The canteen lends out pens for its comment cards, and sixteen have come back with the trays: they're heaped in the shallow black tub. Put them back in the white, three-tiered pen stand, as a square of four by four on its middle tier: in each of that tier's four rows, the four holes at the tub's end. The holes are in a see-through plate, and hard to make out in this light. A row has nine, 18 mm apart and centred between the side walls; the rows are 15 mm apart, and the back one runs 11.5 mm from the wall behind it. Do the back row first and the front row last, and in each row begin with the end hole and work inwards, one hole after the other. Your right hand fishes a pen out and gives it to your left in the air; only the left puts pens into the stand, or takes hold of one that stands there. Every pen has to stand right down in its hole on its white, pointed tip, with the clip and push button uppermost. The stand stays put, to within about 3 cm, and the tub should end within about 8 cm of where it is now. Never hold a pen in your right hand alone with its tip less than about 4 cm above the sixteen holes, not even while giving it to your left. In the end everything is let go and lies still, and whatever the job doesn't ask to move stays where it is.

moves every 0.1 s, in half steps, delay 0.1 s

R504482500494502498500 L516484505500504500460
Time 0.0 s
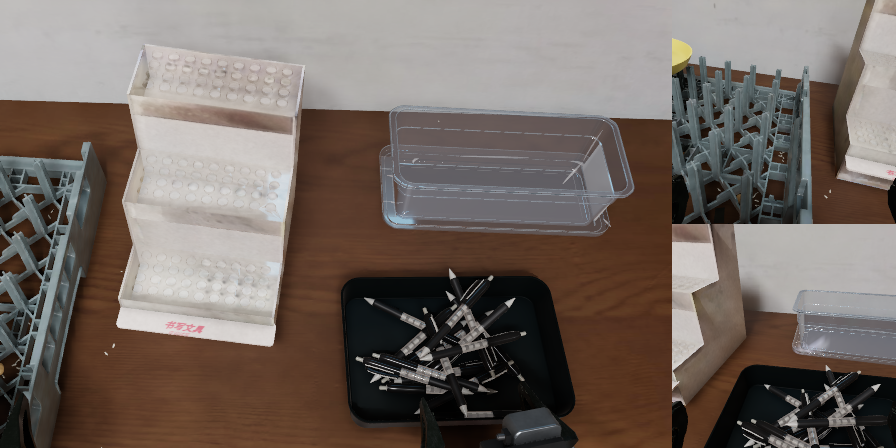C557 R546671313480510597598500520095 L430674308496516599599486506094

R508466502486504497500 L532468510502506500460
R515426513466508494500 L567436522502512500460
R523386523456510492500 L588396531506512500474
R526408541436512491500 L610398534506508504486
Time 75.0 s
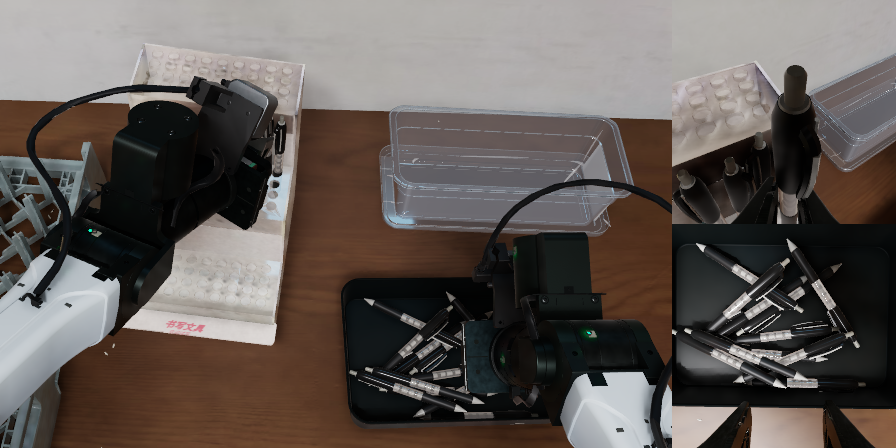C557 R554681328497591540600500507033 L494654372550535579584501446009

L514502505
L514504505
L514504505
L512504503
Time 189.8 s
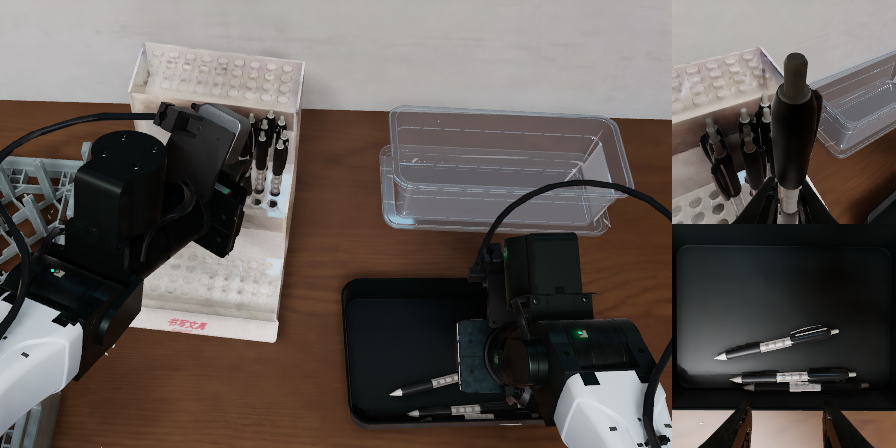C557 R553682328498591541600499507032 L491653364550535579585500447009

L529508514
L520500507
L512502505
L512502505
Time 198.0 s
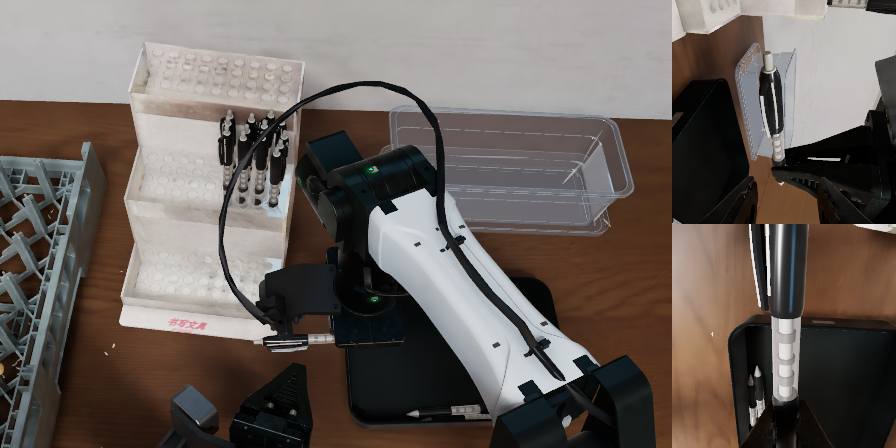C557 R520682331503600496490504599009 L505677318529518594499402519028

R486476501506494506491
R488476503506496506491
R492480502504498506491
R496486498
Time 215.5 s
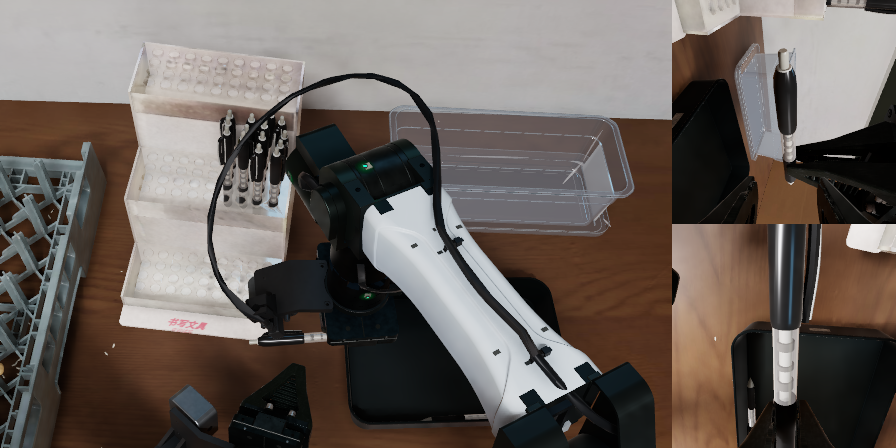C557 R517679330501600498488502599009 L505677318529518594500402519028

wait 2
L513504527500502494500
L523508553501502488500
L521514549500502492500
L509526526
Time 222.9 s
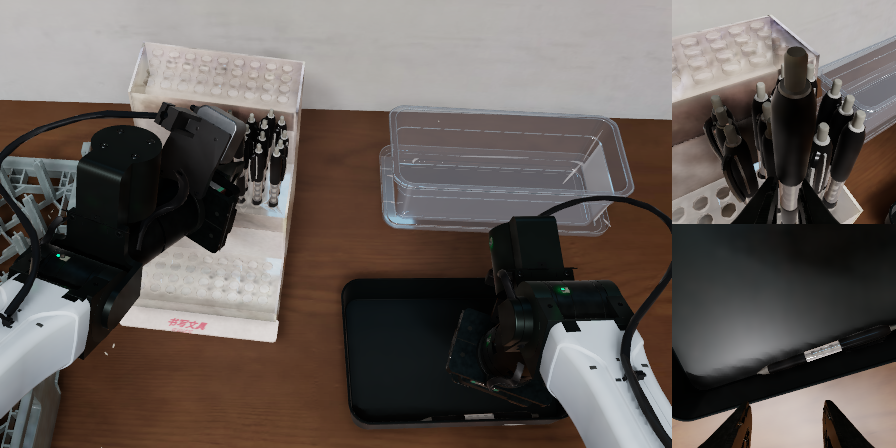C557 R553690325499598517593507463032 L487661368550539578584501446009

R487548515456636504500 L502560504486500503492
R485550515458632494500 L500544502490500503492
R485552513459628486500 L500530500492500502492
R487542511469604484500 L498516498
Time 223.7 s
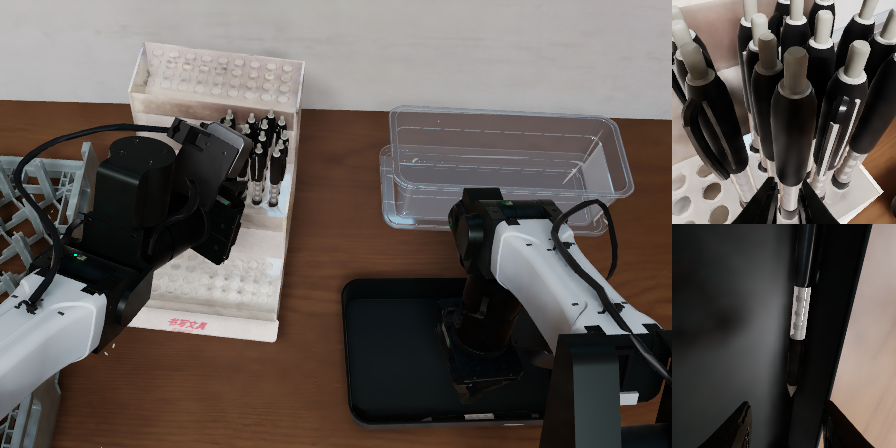C557 R552703326500598478511478403032 L487670369549545575584499446009

R494506508496504496500 L498508498
R494506508 L498508498
R496506506 L498506500
R496506504 L498504500
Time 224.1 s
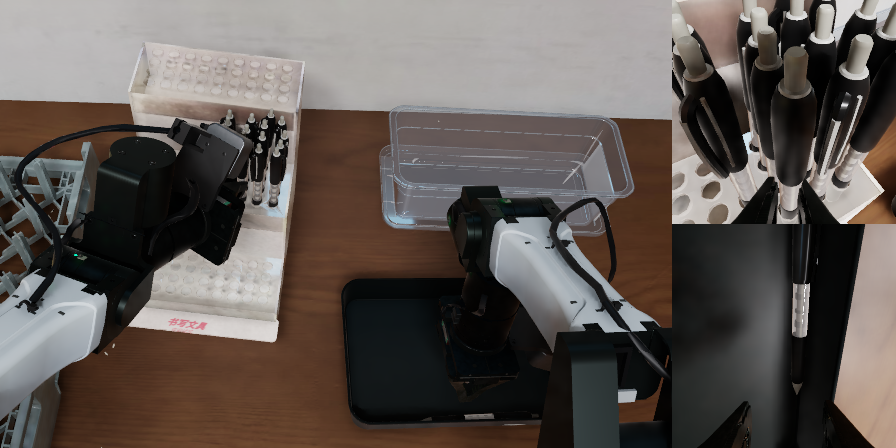C557 R551703327500597477508478403032 L487671369549545575584499446009

hold
hold
hold
hold
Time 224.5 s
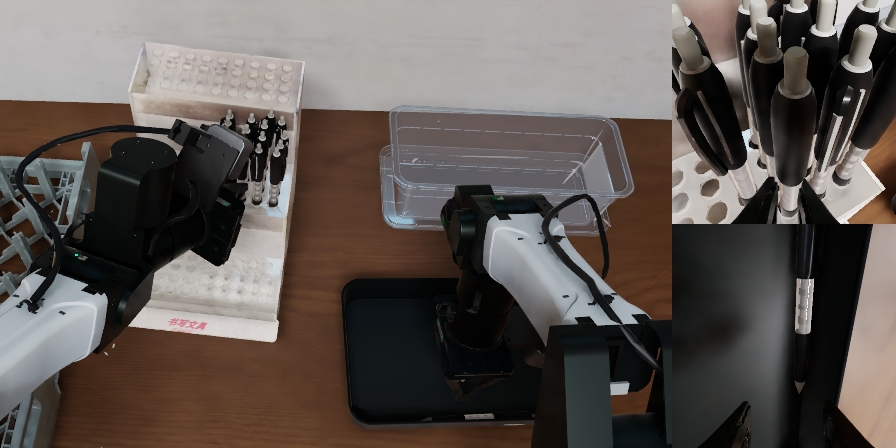C557 R550704327500597476509476403032 L487671369549546574584499446009

R504500500
hold
hold
hold
hold
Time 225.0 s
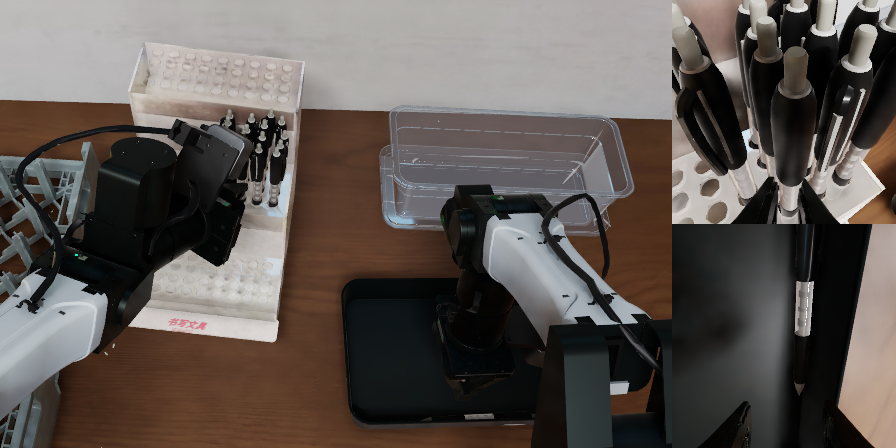C557 R551704327501597476509476403032 L487671369549546574584499446009

hold
R500504498498500500480 L500500498500500500514
R500506498496500500480 L500500500500500500506
R500520492492500500490
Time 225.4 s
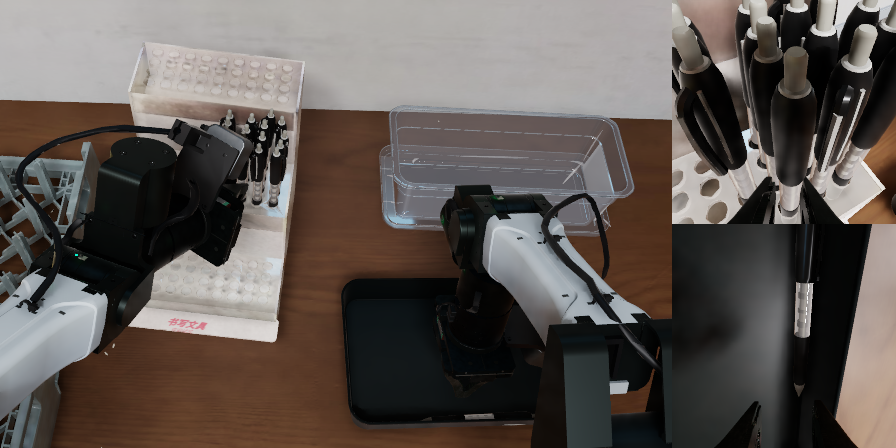C557 R551704327502597475509475404013 L487671369549546574584499446018

R501532488488500499500
R501546482482500499500 L496498494
R503556478478500499500 L493496488
R503552478480500499500 L476484465
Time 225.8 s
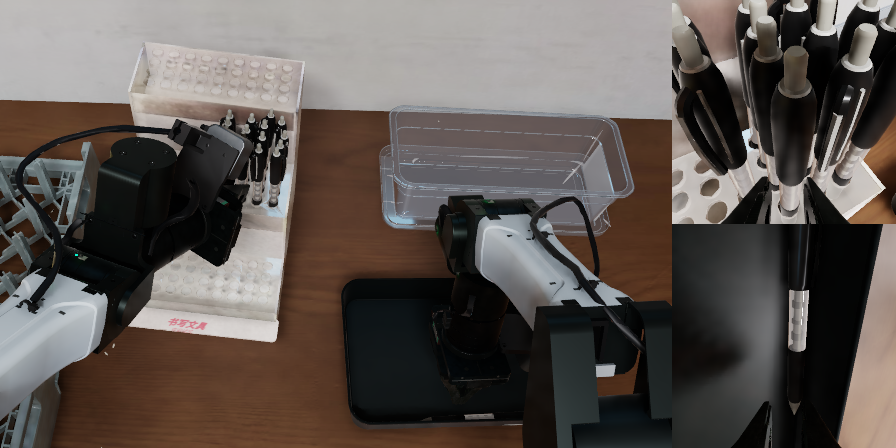C557 R551709325502595468509468406013 L487671369549546574584499446015

R501544480482500499500 L459472444
R501528486488500499500 L452456415499494488513
R501520490492500500500 L457442402497486476513
R500510496 L490468381485470447507
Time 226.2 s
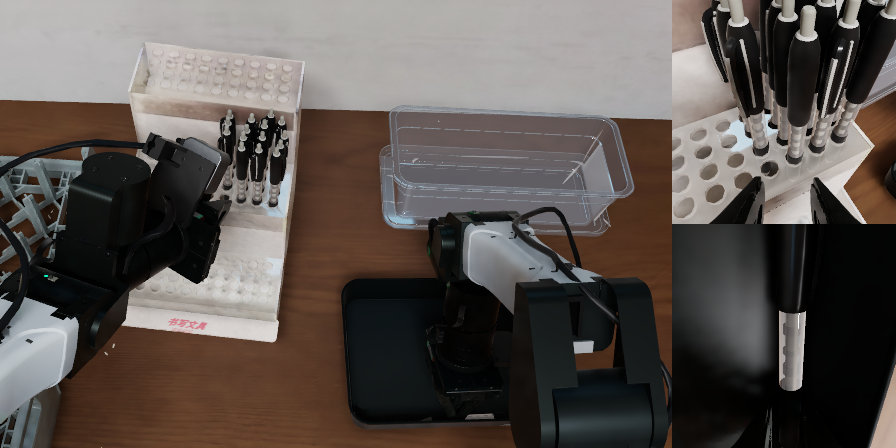C557 R551716322503591459508459409013 L481666359547546576586495449028

R500510496 L515496371472454420500
R500510496 L535526364459440398500
R500510496 L535540364452432381500
R500510496 L532540382453426371500
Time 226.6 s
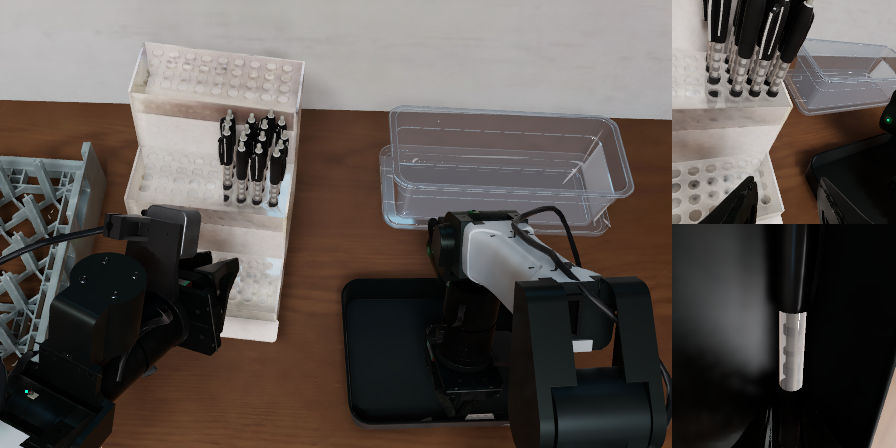C557 R551716322503591458508458409013 L489666336549535580583453470028

R500510494 L530544397453422365500
R500510496 L538554426455426365500
R500510494 L545562448457430366500
R500508494498500500486 L528570471462440394500
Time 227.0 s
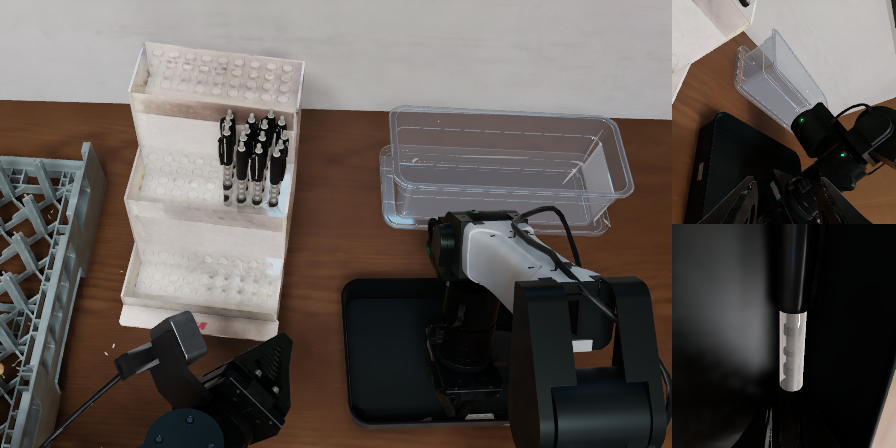C557 R551716322503591458508458410013 L504670320544519588536407502028

R500508494498500500486 L509560482468452420500
R500510496498500500492 L488526495483464449500
R500510496498500500492 L486504501494476468500
R500494502504500502492 L490490501499486482500
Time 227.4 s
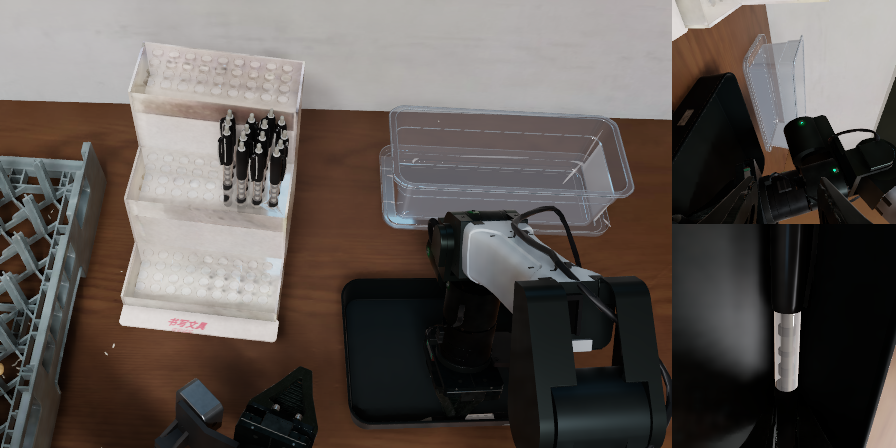C557 R551716322503590458508457410008 L506678318533520592507402519028

R500480508510500503492 L494492500501492490500
R499466514514500503492 L498494498500496494500
R497450522518500503492 L500494498
R497452522518500503492 L502496498
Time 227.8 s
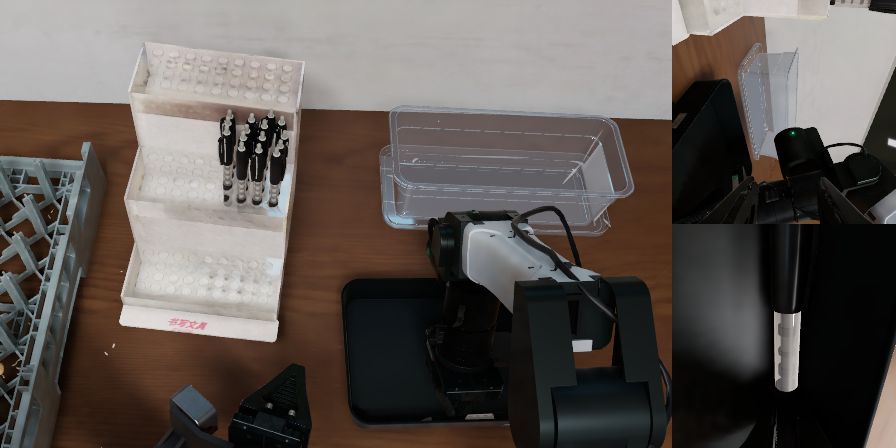C557 R551716322503591458508458410008 L504678318529519594500402519028

R497454524520500503492 L502496498
R497458522518500503492
R499460520516500503492
R499462520516500503492
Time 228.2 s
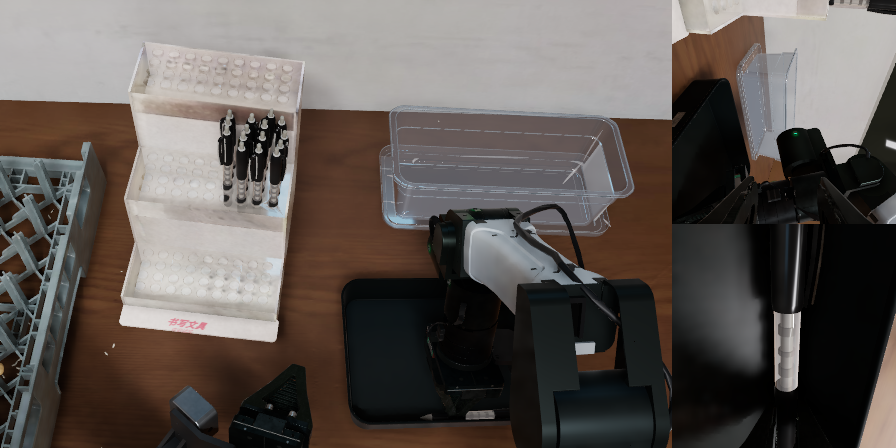C557 R551715322503591459508459409008 L505677318529518594499402519028

R497462520516500503492
R499466518514500503492
R499476512510500503492
R500490504
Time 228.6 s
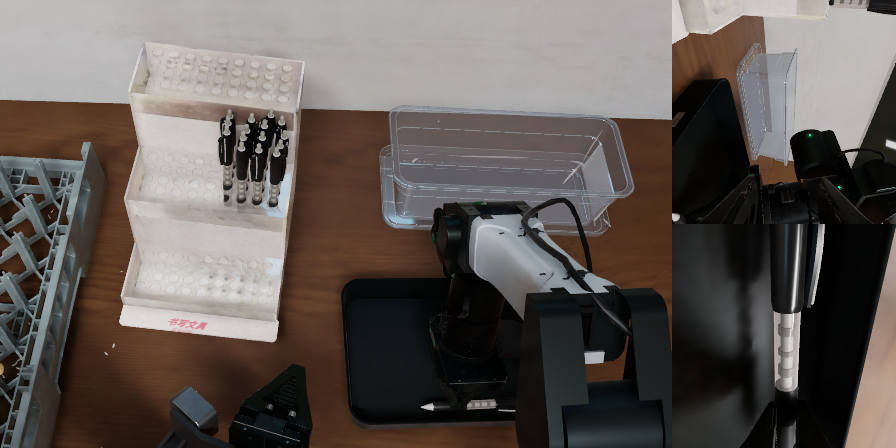C557 R551710325503594466509466407008 L505677318529518594499402519028

hold
hold
hold
R500482504
R498466508502498502492
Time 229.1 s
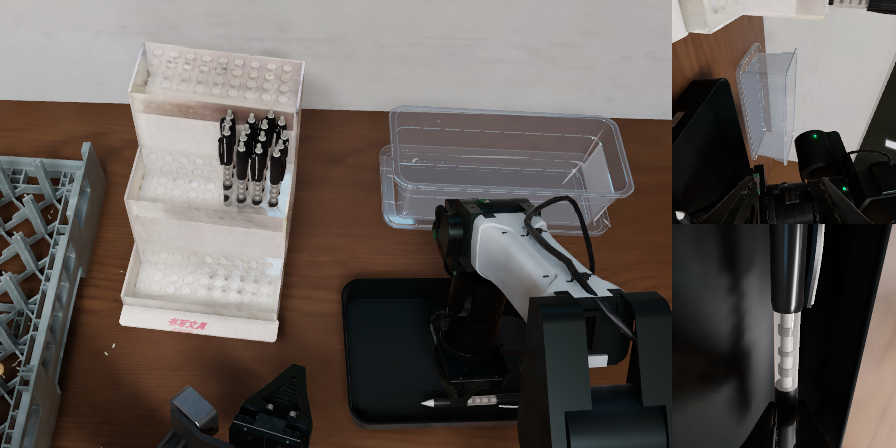C557 R551710325503594466509466407008 L505677318529518594499402519028

R487444517506472508492
R479430521509450517492
R465434520511412527492
R455446514512382535492
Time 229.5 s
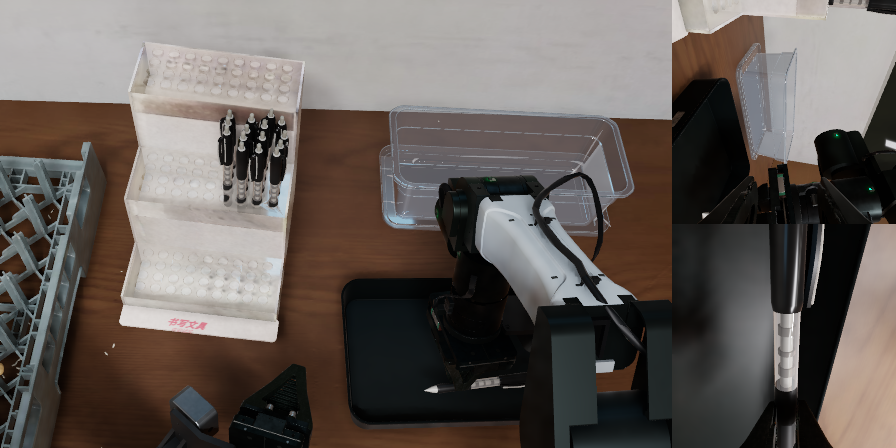C557 R550701328503595469524469408008 L505677318529518594499402519028

R450458505508360536492
R450460499506350536492
R448460501506344534492
R448458503506342534492
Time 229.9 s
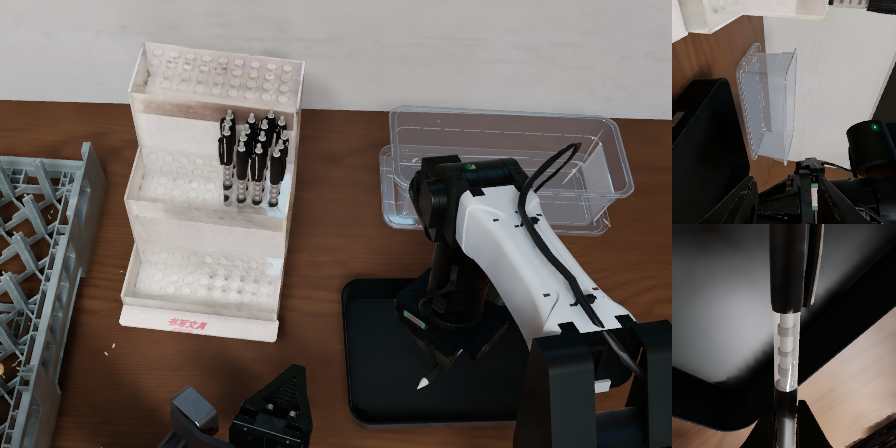C557 R543693329504597477580483442008 L505677318529518594499402519028

R448460503506340530492
R446462503508338528492
R444466501507338526492
R442466503509338523492
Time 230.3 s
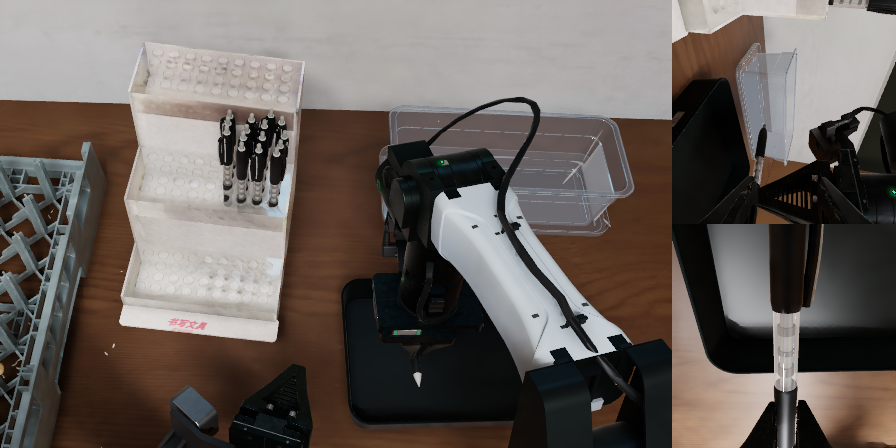C557 R534687330504599486597500526008 L505677318529518594499402519028

R442468503509338519492
R442470503509336517492
R444470505509340513492
R446472505509344511492
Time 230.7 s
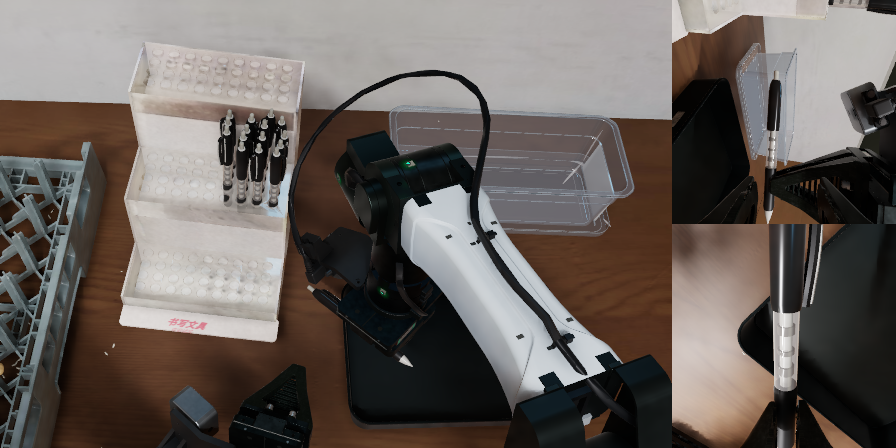C557 R525682330502600493549505587008 L505677318529518594499402519028

R456478504510372507492
R466482502508400504492
R480488501504436502492
R488492501504464502492
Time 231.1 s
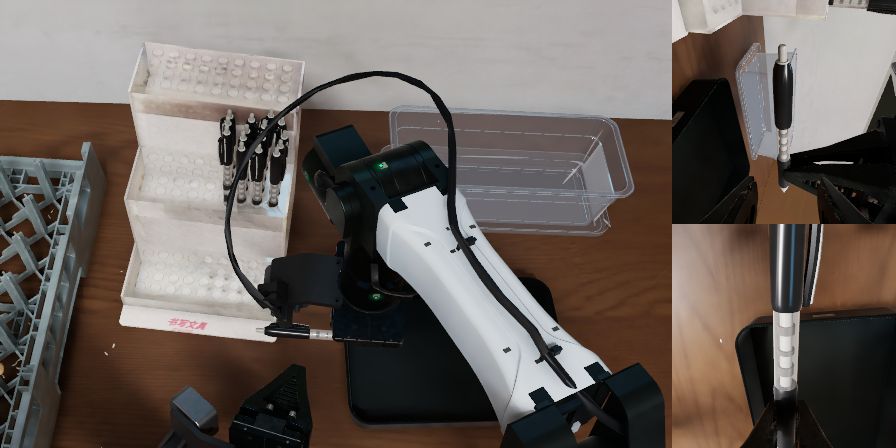C557 R520679331501600497500503600008 L505677318529518594499402519028

R492496502502482500492
R494498500500490500492
R494498500502494500492
R494498500
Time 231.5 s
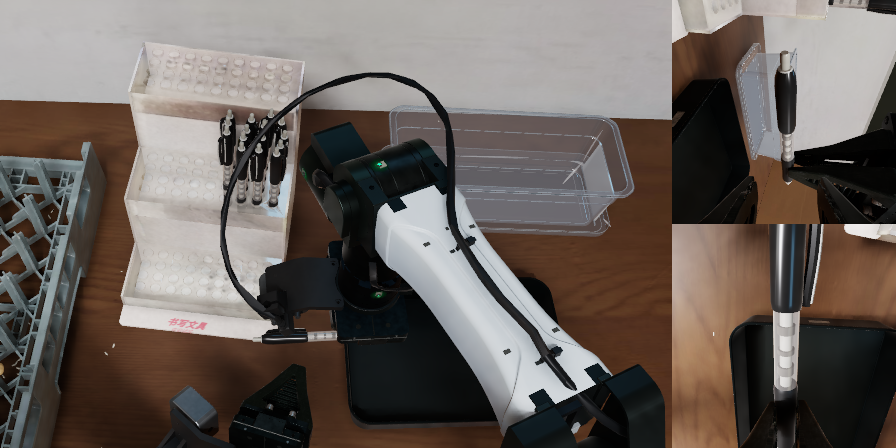C557 R520679331501600498490503599008 L505677318529518594499402519028

R494498498
R496500498
hold
hold
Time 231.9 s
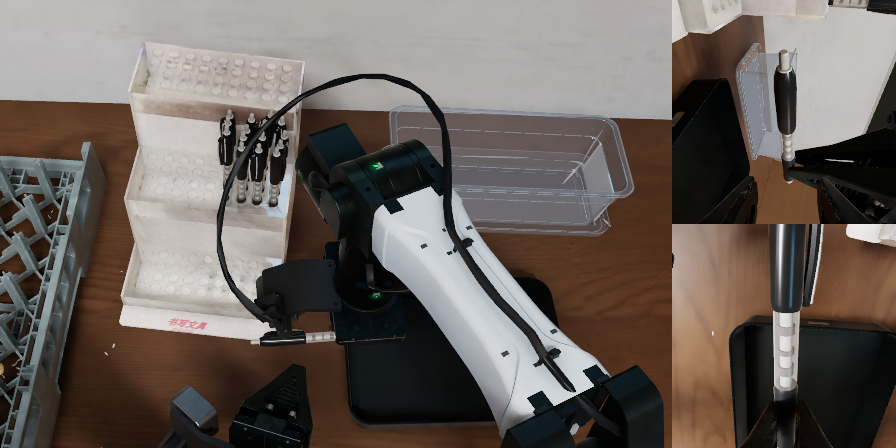C557 R519679331501600498488502599008 L505677318529518594499402519028

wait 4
L514504529500502496500
L527510558500504492500
L523518551
L509530526496504504500
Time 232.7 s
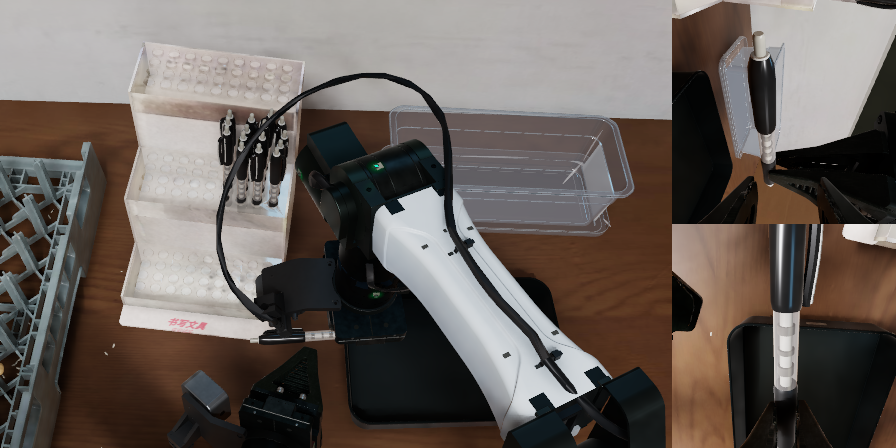C557 R519678331501600499488501599008 L508675323530514594494402517028

L502522506
L498520506
L496520506
L496520506496498504500
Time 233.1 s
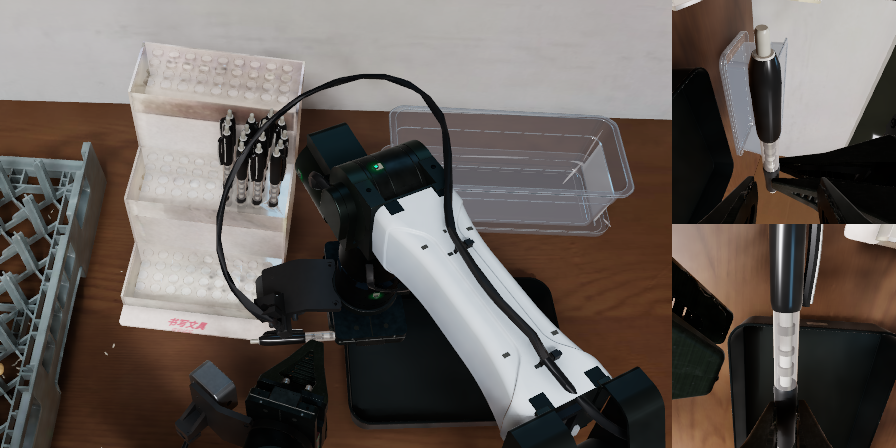C557 R519679331501600499488502599008 L509676324533515593494402518028

L496518506
L496512504
L501508514
L507506524
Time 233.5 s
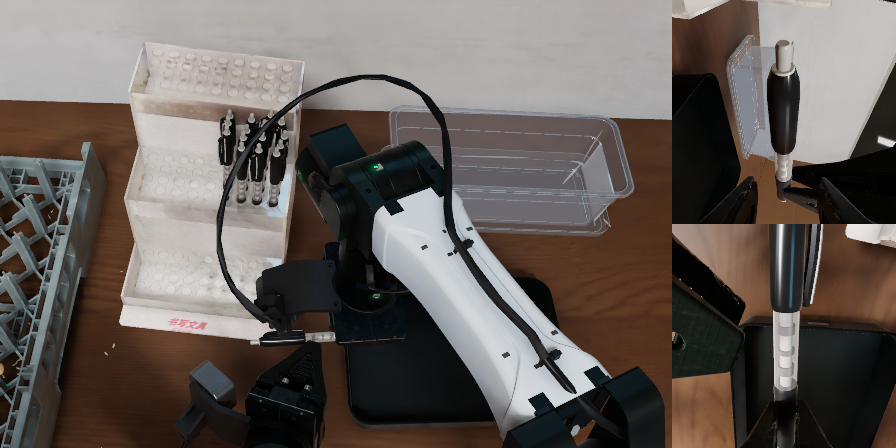C557 R519679331501600498488502599008 L509678325532516593496402519028

L508506528
L511506525
L507502512
L506500504
